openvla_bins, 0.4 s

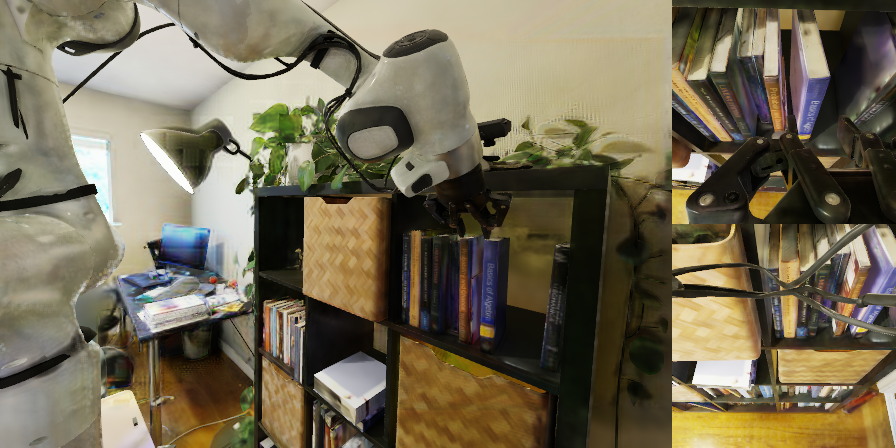R 259 14 506, 50 64 58, 72 6 -69, 40. Camera 653, 2 -100 -7

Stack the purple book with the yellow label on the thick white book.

159 142 153 137 116 119 118
